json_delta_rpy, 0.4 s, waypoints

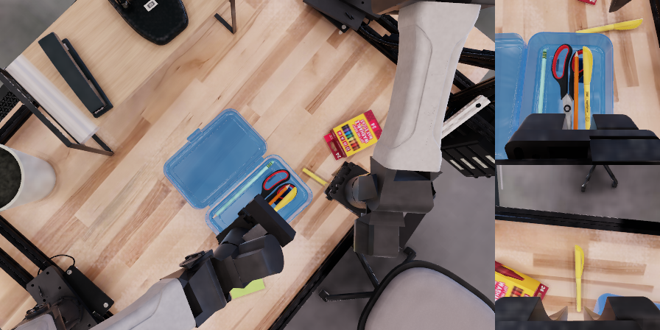R -244 -102 67, -10 -3 -99, -9 100 -2, 22. L -174 95 38, -3 -49 -87, -99 10 -2, 5. Camera -113 19 723, 3 -5 -100, -76 -64 1

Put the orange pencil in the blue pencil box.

{"right": {"position": {"x": -2.3, "y": 2.5, "z": 5.5}, "rotation": {"roll": 1.6, "pitch": 0.2, "yaw": 0.8}, "grip": 0.29}, "left": {"position": {"x": -9.1, "y": 0.3, "z": 0.9}, "rotation": {"roll": 0.2, "pitch": 1.0, "yaw": -1.8}, "grip": 0.00}}
